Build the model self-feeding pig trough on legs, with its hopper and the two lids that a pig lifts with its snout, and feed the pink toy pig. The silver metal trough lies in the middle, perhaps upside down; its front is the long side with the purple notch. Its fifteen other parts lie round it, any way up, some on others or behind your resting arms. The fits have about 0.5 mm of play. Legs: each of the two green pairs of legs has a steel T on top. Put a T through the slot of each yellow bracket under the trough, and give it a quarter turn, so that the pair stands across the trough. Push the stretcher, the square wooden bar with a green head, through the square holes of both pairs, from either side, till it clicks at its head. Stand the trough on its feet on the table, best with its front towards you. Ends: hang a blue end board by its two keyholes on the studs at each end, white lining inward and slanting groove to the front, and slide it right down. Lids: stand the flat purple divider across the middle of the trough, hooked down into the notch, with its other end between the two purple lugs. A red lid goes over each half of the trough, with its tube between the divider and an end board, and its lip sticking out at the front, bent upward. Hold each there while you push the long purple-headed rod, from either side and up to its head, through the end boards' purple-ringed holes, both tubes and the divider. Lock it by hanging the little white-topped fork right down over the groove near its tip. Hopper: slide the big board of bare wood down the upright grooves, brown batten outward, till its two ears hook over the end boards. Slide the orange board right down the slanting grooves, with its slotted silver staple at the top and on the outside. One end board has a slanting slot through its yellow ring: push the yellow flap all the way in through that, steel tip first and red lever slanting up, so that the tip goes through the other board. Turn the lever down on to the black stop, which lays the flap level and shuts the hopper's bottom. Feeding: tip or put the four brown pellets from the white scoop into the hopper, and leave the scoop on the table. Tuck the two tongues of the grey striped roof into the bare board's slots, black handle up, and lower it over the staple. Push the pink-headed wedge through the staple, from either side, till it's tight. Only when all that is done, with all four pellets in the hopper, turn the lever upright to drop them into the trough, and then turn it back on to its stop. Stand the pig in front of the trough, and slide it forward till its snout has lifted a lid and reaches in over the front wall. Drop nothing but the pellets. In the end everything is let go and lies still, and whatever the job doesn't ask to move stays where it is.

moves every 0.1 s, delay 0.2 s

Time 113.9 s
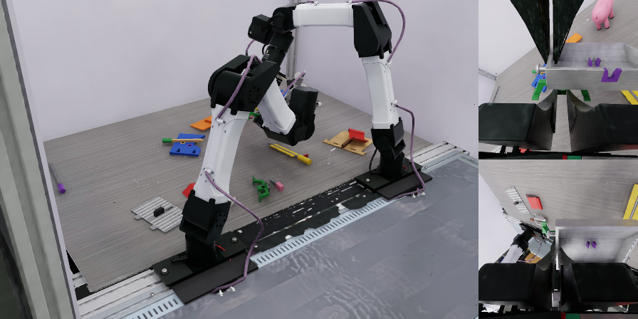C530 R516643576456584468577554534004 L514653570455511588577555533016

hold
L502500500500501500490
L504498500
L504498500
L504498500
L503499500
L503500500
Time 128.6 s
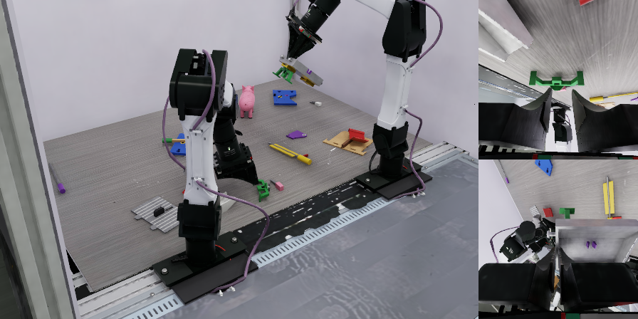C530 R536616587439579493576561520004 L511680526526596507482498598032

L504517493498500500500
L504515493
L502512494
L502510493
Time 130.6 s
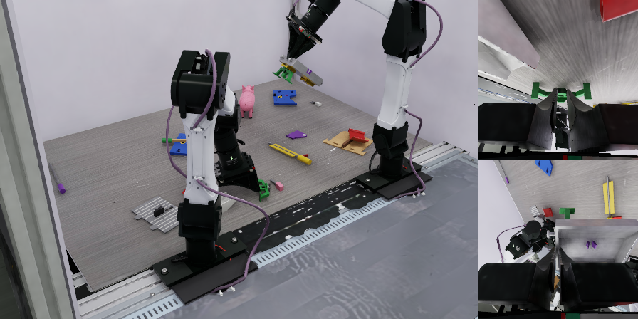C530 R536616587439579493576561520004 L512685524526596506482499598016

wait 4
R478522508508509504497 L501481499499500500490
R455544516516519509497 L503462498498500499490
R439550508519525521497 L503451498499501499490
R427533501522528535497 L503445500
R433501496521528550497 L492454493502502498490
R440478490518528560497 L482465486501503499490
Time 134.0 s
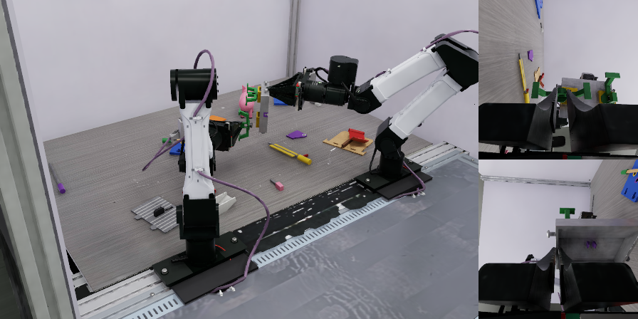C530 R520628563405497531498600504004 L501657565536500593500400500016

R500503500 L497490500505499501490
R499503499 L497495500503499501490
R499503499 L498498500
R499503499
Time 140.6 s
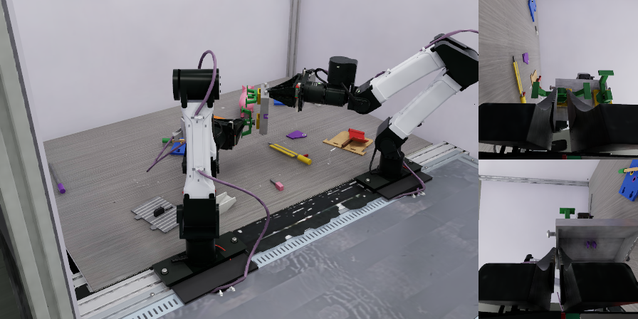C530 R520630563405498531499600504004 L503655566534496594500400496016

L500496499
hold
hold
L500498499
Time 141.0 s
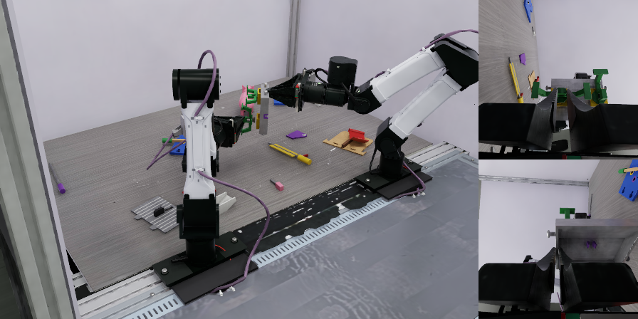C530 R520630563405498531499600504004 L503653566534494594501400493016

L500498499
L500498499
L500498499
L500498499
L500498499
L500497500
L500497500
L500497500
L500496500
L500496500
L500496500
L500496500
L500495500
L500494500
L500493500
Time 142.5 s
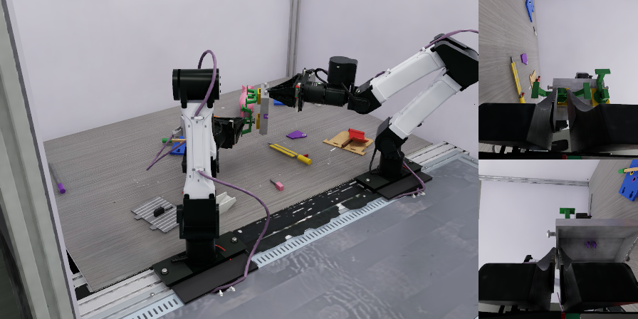C530 R520630563405498531499600504004 L503654565534495594501400494016

L500494500
L500494500
L501495501
L503495500
L505495500
L504495500
L502494500
L500494501
L500495500
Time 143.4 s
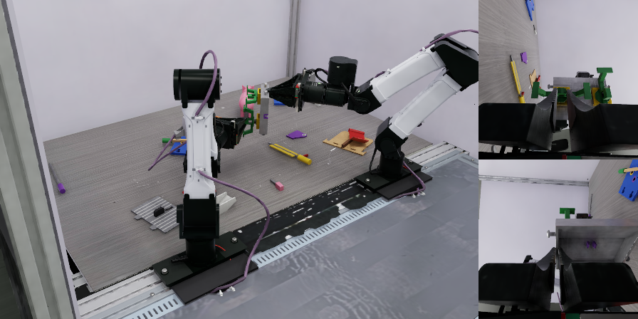C530 R520630563405498531499600504004 L504654565534495594501400494016

L500495500
L500495500
L500494500
L500494500
L501494500
L502494501503499500490
L505494500
L508494499503500500490
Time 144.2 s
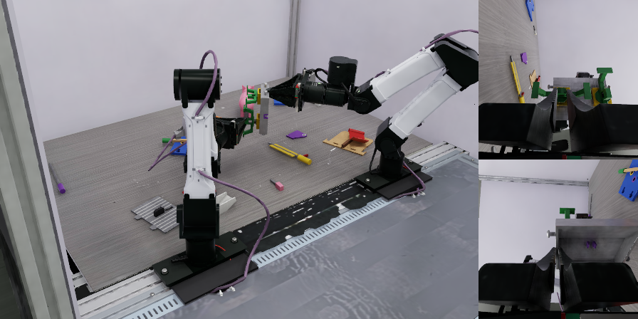C530 R520630563405498531499600504004 L504654565533495594501400494016

L507494499
L505495499
L503495499
L500494499
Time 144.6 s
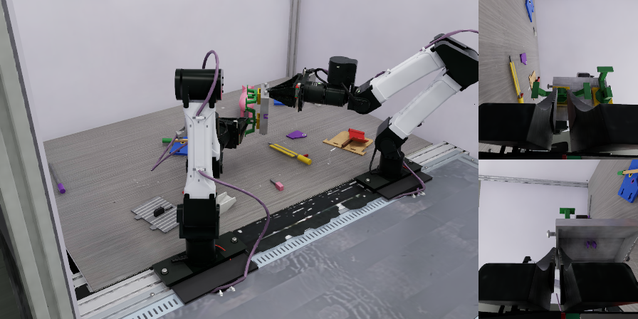C530 R520630563405498531500600505004 L506654566533495594501400494016

L500494499
L500495499
L501494499
L500494499
L500495499
L500495499
L501494499
L501494499
L500495499
L500495499
L500495499
L500495499
L501495499
L501495499
L500495499
L500495499
L501495499
L500495499
L501495499
L501495499
L500495499
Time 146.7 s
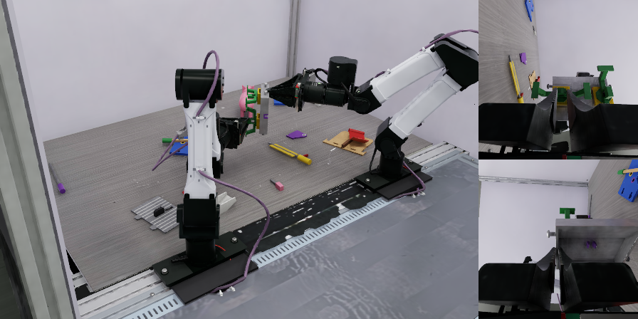C530 R520630563405498531499600504004 L506654565533495594502400494016

L500495500
L500495500
L500495500
L501495502492501500490
L502496504482501501490
L501498504473501501490
R500504501 L502504503465501500490
R499512502499501495497 L503511503461501499490
R498518501499501493497 L505518500458501499490
R498519499499500493497 L504518497456500499490
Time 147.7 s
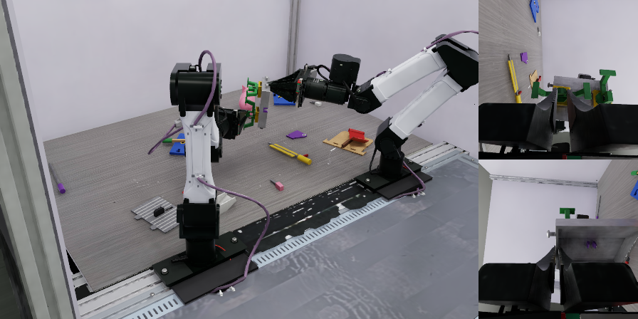C530 R521625563405491531492600505004 L505649566532509594506400508016

R498517497499499493497 L504517493456500499490
R499514496499498494497 L503517491455499498490
R499511495499498495497 L503515488455497498490
R500508495499497497497 L501509486457496498490
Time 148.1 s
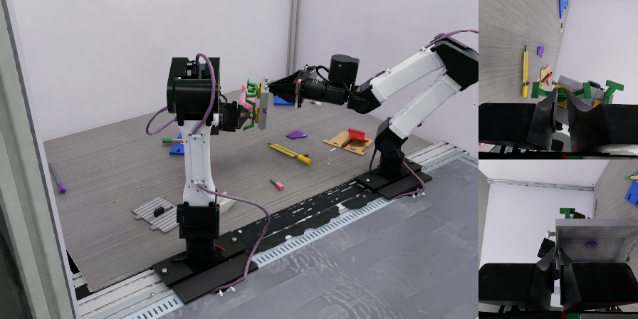C530 R520627565406495534496600505004 L505652567533538586508408538016

R500506495499497498497 L501506485458496499490
R500506495499497498497 L501506485459495499490
R500506495499497498497 L500504484460495500490
R500503495 L499501483461495500490
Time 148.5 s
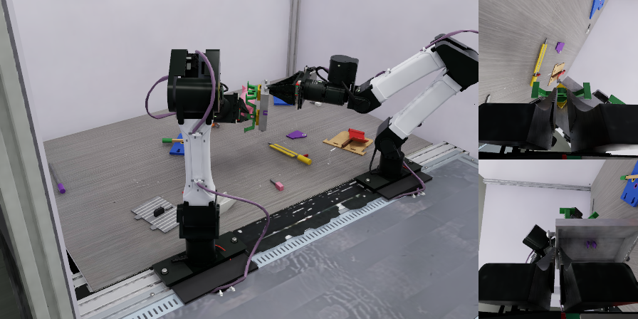C530 R520628564406497534498600505004 L506653566533564570509424565016

R500501495 L499497482462494501490
R500499495 L498495481462494501490
R500498495 L498493480463494502490
R500498495499498502497 L498491480463494502490
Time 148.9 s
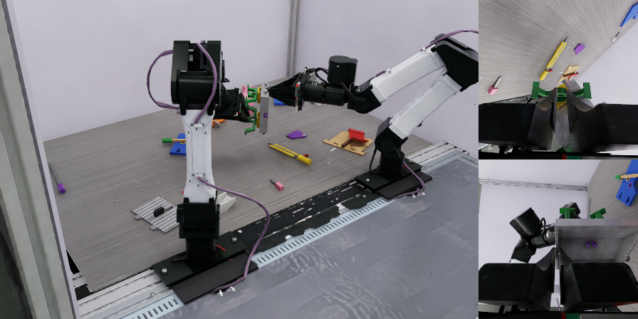C530 R520630564406499534500600505004 L506655566531582547511448584016

R500498495499498502497 L497490479463493502490
R500497495499497502497 L498493482465494502490
R500497494499497502497 L498497485467495503490
R500497493498496502497 L497496484475495502490
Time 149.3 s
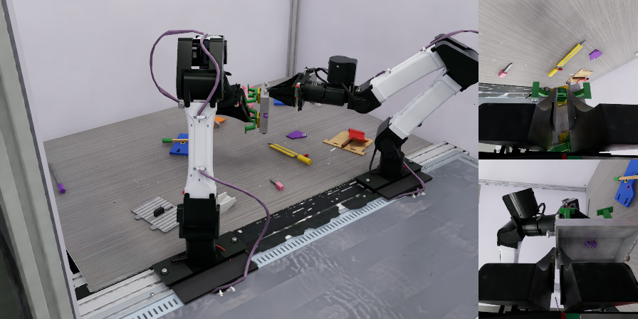C530 R521630565406499535501600506004 L506655566529593522512473596016

R500495492498496503497 L496494482482494502490
R499492490498494504497 L495490480488493502490
R499490490498494505497 L495488481490493502490
R499490490498494505497 L495488481490493502490
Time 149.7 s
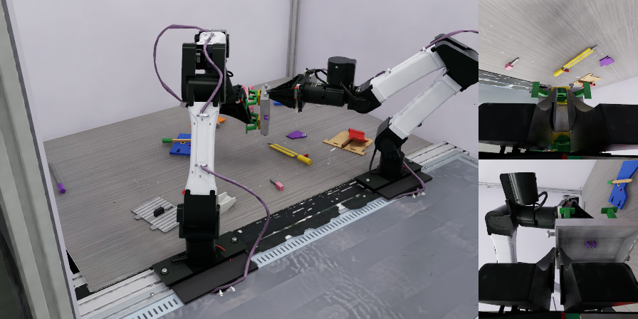C530 R521632566407502536504600506004 L507657567529595510513486598016

R499490490498494505497 L494488481490493502490
R499490490498494505497 L495488481490493502490
R499490490498495505497 L495488481490493502490
R499490490499495505497 L496489485491494502490
R499490490499495505497 L495490488492495501490
R499490490499495505497 L496491491493496500490
R499490491499495505497 L496492494494496499490
R499490490499495505497 L498493496495497499490
R499490490499494505497 L499494498496498498490
R499489490499494506497 L499493498496497498490
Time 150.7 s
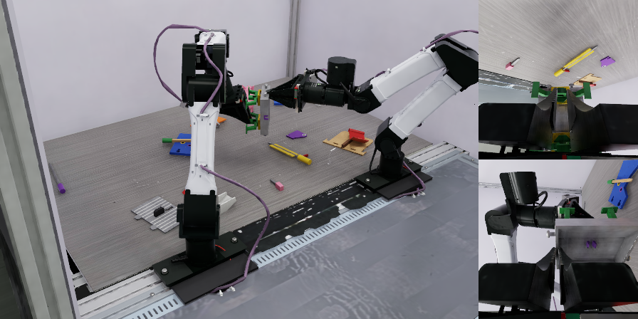C530 R521632566407502536504600505004 L507657567529595509514486598016

R499488490499494506497 L498492497496497499490
R499487489499494506497 L498491497496496499490
R500486489499494507497 L498490497496496499490
R500486489499494507497 L498490496496495499490
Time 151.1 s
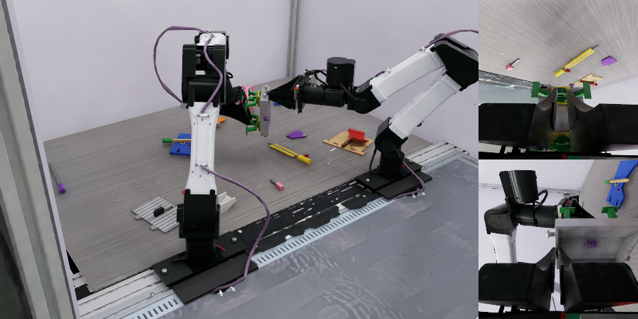C530 R521633566407503537505600505004 L507658568530595508516486598016

R500486489499494507497 L498490496496495499490
R500486489499494507497 L498490496496495500490
R500486489499494507497 L498490496496495500490
R500486489499494507497 L498490496496495500490
R500486489499494507497 L498489492497495502490
R500486489499494507497 L499488490498495504490
R500486489499494507497 L498488488498494505490
R500486489499494507497 L495483488500494505490
R500484489499494508497 L493477488502495506490
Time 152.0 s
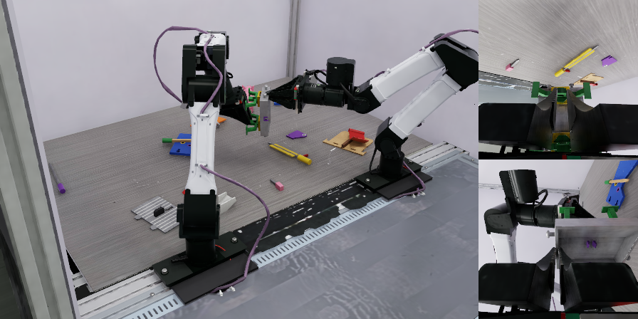C530 R521633566407504537506600504004 L508658568531595508516486598016

R500483489499494508497 L493476488501495505490
R500483489499494508497 L493477488500495505490
R500486490499494507497 L494480488499495504490
R500488490499494506497 L495482488498495503490
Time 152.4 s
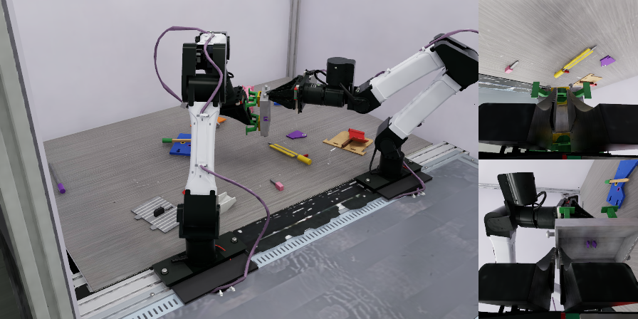C530 R521632566407502536504600505004 L507657568529595512516483597016

R500488490499495506497 L495482488498495503490
R500488490499495506497 L495482488498495503490
R500488490499495506497 L495482488498495503490
R500488490499495506497 L495482488498495503490
R500488490499495506497 L498488494500498501490
R500488490499495506497 L500493500502500500490
R500488490499495506497 L500493500
R500487490499495506497 L500492499
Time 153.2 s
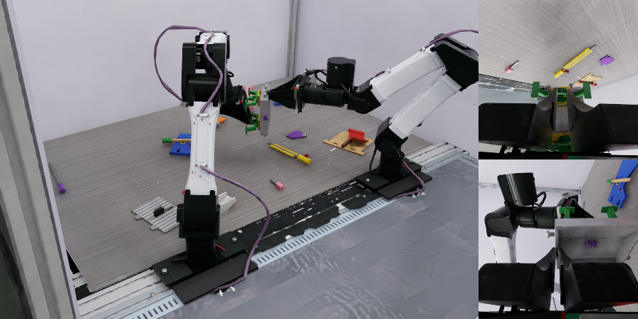C530 R521633566407503536505600505004 L507658568529595512517482597016

R500486490499495506497 L499491498501498500514
R500486490499495506497 L498491498500497501506
R500485491499495507497 L498489498500497501505
R500484491500495507497 L497489493498497502495
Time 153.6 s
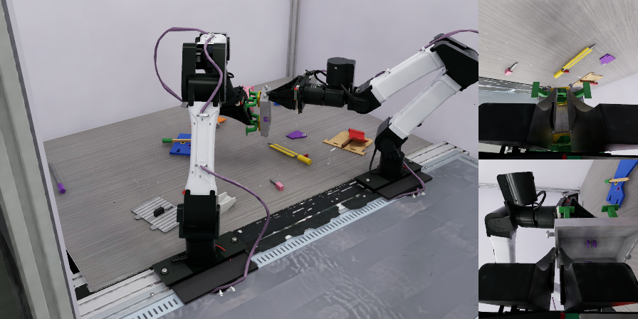C530 R521633566407504536505600504004 L508658569530594515519479596026

R500484491500495507497 L497489493498496501500
R500484491500495507496 L497489494498496501500
R500484491500495507496 L497489494498496501500
R499484491500495507497 L490482493498496502500
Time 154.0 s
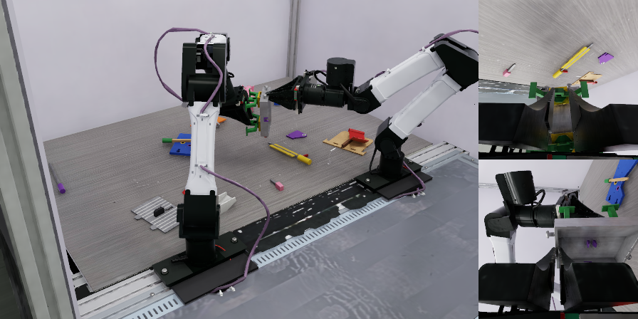C530 R521633566407504536506600504004 L508658569530594515520479596023

R499484491500495507496 L484476492498495502500
R500484491500495507497 L483473489496495502500
R500484491500495507497 L483471486494495502500
R500486491499495506497 L481463485494495502500
R499491491499495504496 L480459484494495502500
R499497491499495502497 L474463484495492502500
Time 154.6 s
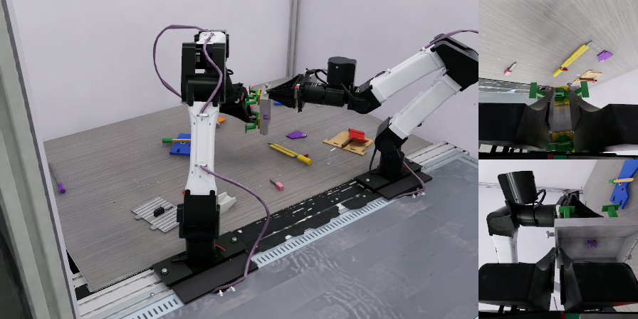C530 R521630566407499536501600505004 L507654569530594516521477595023

R498503491498495499496 L469470483497490502500
R498510491498495496496 L463474480497488502500
R498510492498495496496 L456471477498486503500
R498508494499496497496 L447464472499482504500
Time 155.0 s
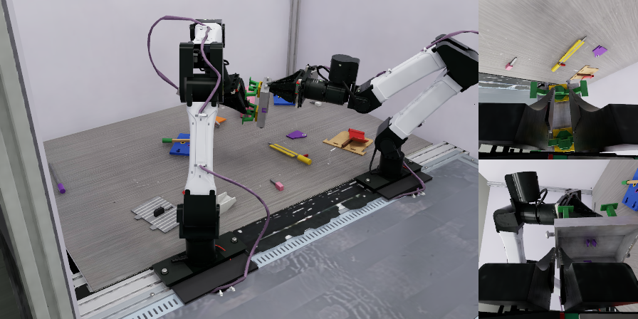C530 R521627565406495535497600505004 L503649570531593517519476595023

R502492512502506503497 L446467453491480503500
R502481522504512508497 L443471435487478503500
R502478522505512509497 L437474426485476502500
R481477527507512497497 L434476415485474502500
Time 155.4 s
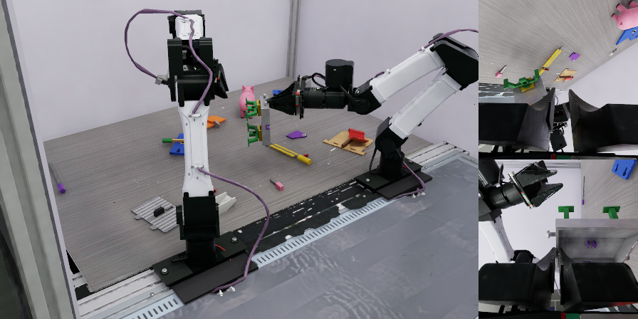C530 R520635557402507520507600500004 L487637573526588539505459591022

R460477532510512485497 L434475411486473502500
R437480530512508470497 L442479403485472501500
R427489525513505458497 L450483400485472500500
R436517515512500447497 L460491393485471499500
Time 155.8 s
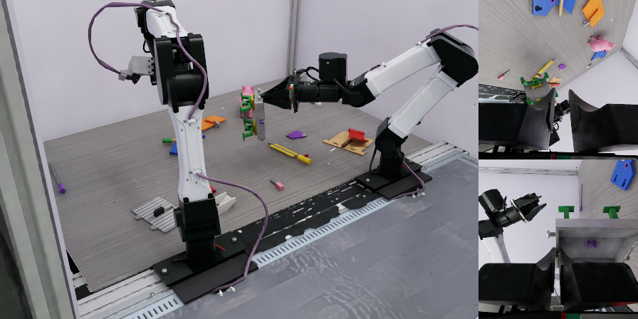C530 R510628563404513526515599504004 L463625560511586550484452586022

R449544504512496439497 L467496389485470497500
R472569497511493433497 L477502384485468496500
R491581493512491430497 L485505384486467496500
R512585490512488430497 L498514383486465495500
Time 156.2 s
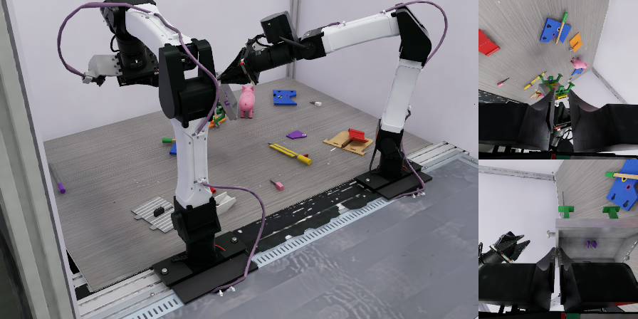C530 R483626566416549524553584514004 L445616538490582557464444575022

R528583488512485431497 L507519383487464494500
R544576488511484436497 L518527391487464492500
R554569489510484440497 L525531400488465491500
R554557491508487451497 L534537418489471488500
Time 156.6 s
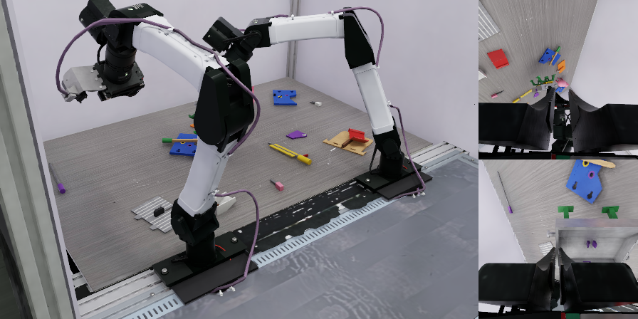C530 R475648562451585519586543528004 L436612509462575553447435554022

R548546494508490460497 L538540431489475486500
R538539499508493473497 L538539452489484483500
R529536502508495482497 L537536469490491480500
R527528504507496486497 L533536480490496477500
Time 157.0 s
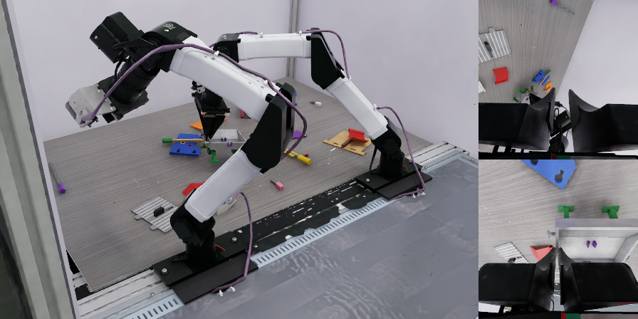C530 R480665558479596516592514537004 L437613491441569542442427537022

R526522505507497488497 L533535483490497477500
R523511506507498490497 L533535483490497477500
R523511507507498490497 L534534483491496477500
R523511507507498489497 L533533484491497477500
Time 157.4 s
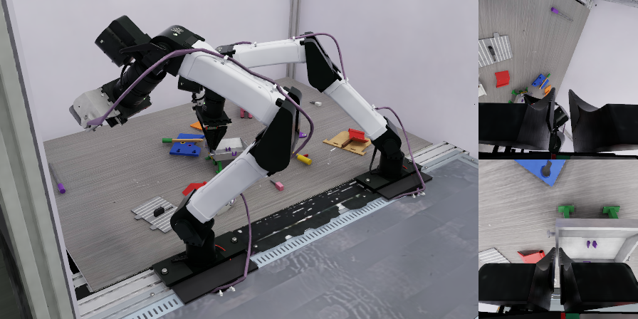C530 R482670557482597515592511538004 L438614490441569541442428537022

R523511507507498489497 L532530485492497479500
R523510507506498489497 L530526487493498481500
R523511507506498489497 L529522489494498483500
R523511507507498489497 L526519492496499485500
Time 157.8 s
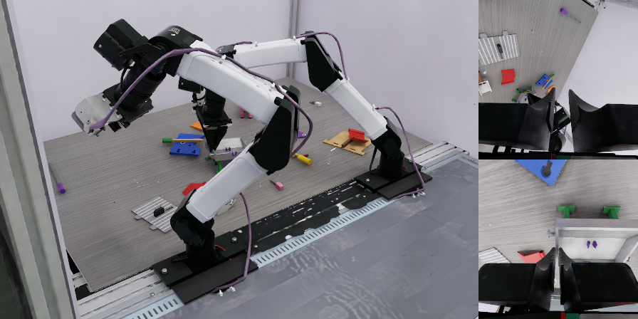C530 R482670557482597516592511538004 L439617488445575538436433538022

R523510507507498489497 L523515493497499487500
R523510507506499489497 L520512495498500489500
R523510508506499489497 L516510496498500491500
R523510508506499489497 L513507498499500494500
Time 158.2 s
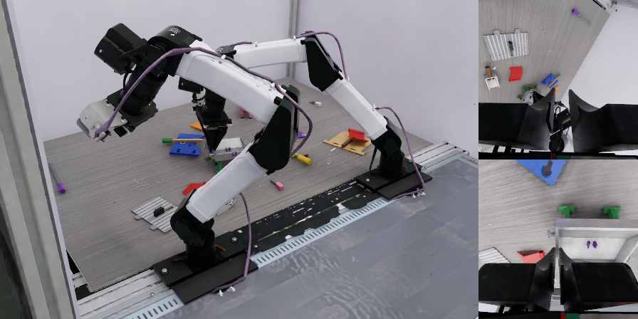C530 R482671557482597516591511539004 L443620487450579535431439540022

R522510508506499489497 L509504499499500496500
R522510508505499489497 L505502500
R522510508505499489497 L502500500
R522509508505499489497
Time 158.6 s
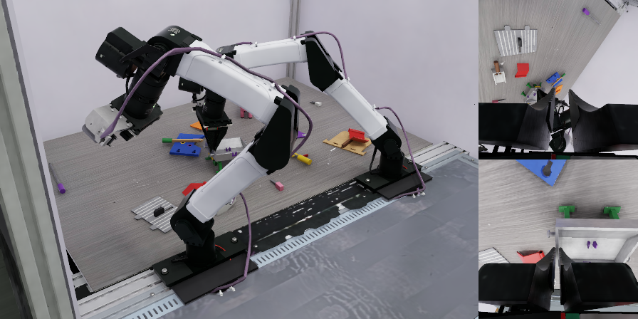C530 R482671557482597516591510539004 L446622486455583534427444540022

R521509507505499490497
R520509507505499490497 L499498501
R520508506505499490497 L499498501
R519508506504500491497 L499498501
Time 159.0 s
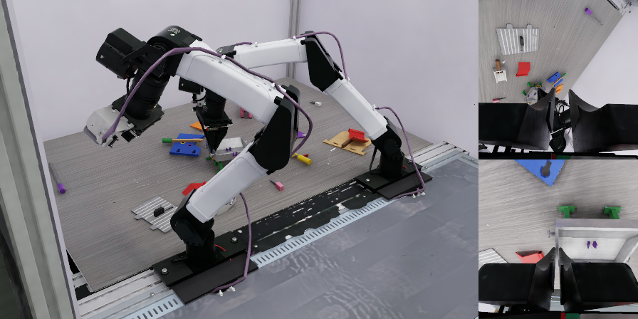C530 R483671558483597517591509540004 L446622486455583534427445540022

R519508506504500491497
R517507505503499492497
R513504503502500493497
R508501501500500496496 L498499500
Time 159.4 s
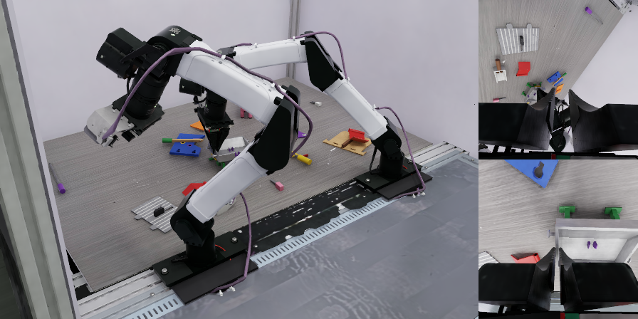C530 R485673559487597520592504540004 L446622486455583534427445540022

R505501499
R503500499
R503501498
R502501498
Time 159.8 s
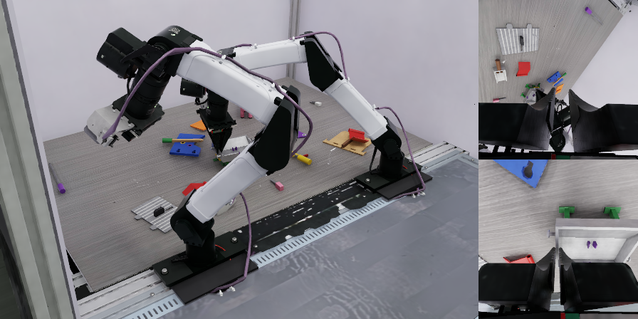C530 R487673559489597522591501541004 L446622486455583534427444540022

R502501498499500499532
R502501498499500499532
R500500499499500500527
R493499499
R491498499500500504500
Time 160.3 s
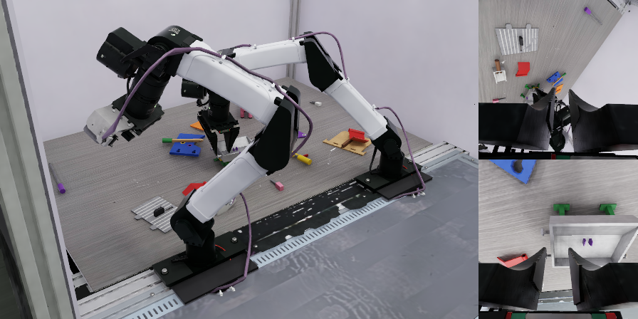C530 R489673559494598521591497541035 L446622486455583534427444540022

R491498499500500504500
R492498499500500504500
R493491498499501503500
R495485495499502503500
R498478494499502502500
R505475492499502500500
R504474488498500499500
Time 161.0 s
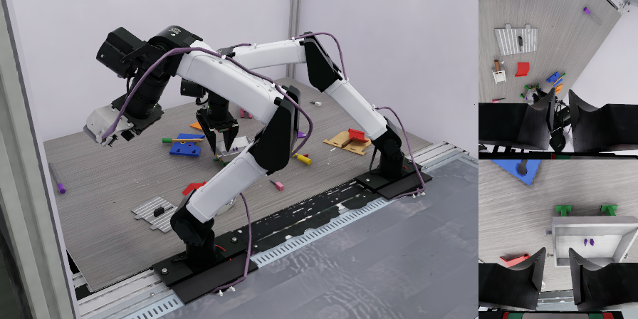C530 R487671559491597522592500540035 L446622486455582534428444540022

R501474484497499500500
R488471497496487509500
R480473511494476517500
R475474525497465522500
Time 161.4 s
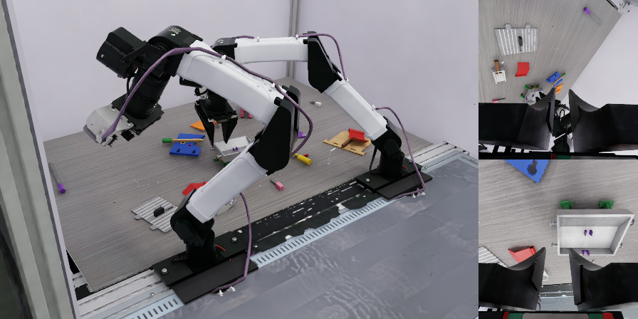C530 R486664558487597521591503542035 L446622486455582534428444540022

R468465535500459529500
R461459544506454535500
R458461543511450538500
R459475543517449537500
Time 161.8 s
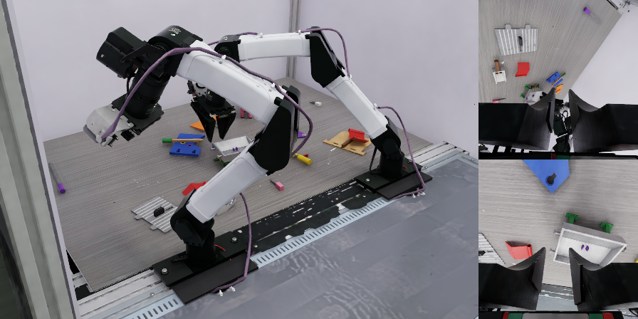C530 R482663568470595511573515567035 L446622486455582534428444540022

R459486545522450535500
R463501546523454532500
R465510546524458529500
R473511539521467524500
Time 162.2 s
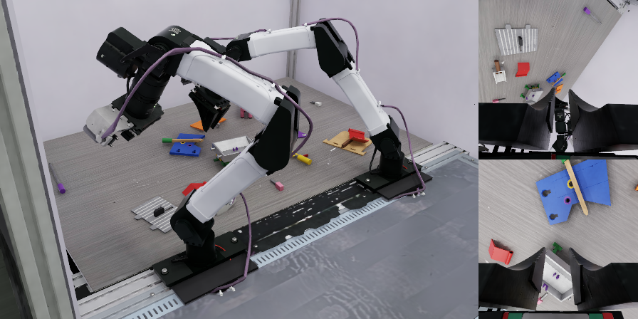C530 R477666582446584505534517592035 L446622486455582534428444540022

R478512533518474520500
R475508515512481515500
R471506499508485511500
R474499493505489509500
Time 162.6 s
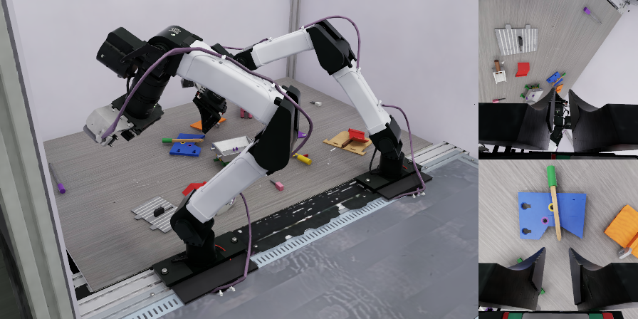C530 R474673594435576503509503600035 L446622486455582534428444540022

R479491493503492509500
R480482493502494510500
R481479495501495510500
R482480494500496509500
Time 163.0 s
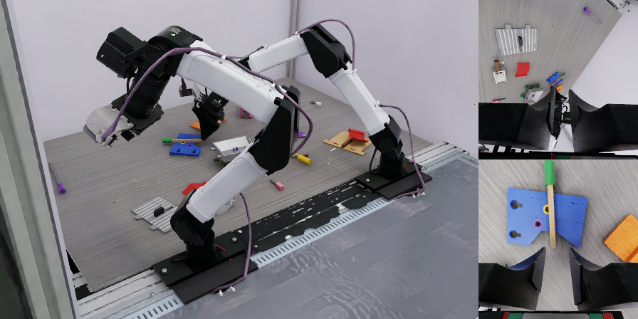C530 R472678594435576503504500600035 L446622486455582534428444540022

R483481494500496509500
R484482495500496508500
R489487496500497506500
R494490498500498504500
